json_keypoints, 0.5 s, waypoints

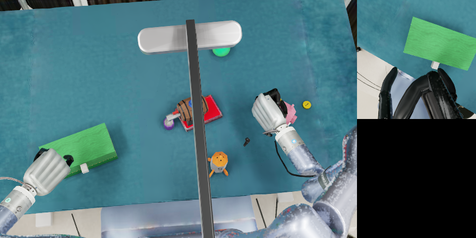R 428 -306 125, 58 -48 -66, 62 78 -3, 23, tips -9 95 116, -24 116 143, -25 78 85, -39 80 71, -56 81 63. L 270 340 174, 14 1 -99, 55 -83 7, 73, tips 38 80 134, 53 143 142, 40 78 77, 54 79 64, 69 81 54. Camera -60 29 1331, 35 -3 -94, -9 -100 0
{"right": {"points": [358.0, -248.0, 204.3, 414.4, -322.5, 126.0, 440.7, -289.0, 124.8], "thumb": [-9.5, 94.5, 116.3], "index": [-23.7, 116.0, 143.3], "middle": [-24.5, 78.0, 84.7], "ring": [-39.0, 79.9, 70.7], "little": [-56.3, 80.7, 62.9]}, "left": {"points": [253.2, 338.3, 292.8, 295.4, 301.2, 177.1, 244.3, 378.4, 170.9], "thumb": [37.5, 79.5, 133.8], "index": [53.0, 143.4, 142.0], "middle": [40.0, 78.0, 77.0], "ring": [53.9, 78.9, 64.4], "little": [69.2, 81.3, 53.7]}}

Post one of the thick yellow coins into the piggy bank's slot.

{"right": {"points": [355.6, -245.4, 202.6, 418.3, -310.9, 123.3, 430.7, -295.2, 122.7], "thumb": [-9.5, 94.5, 116.5], "index": [-23.6, 115.8, 143.2], "middle": [-24.5, 78.0, 84.6]}, "left": {"points": [253.2, 338.4, 292.9, 297.4, 298.2, 177.4, 242.5, 381.4, 170.7], "thumb": [37.3, 80.4, 133.2], "middle": [39.9, 78.1, 76.8]}}
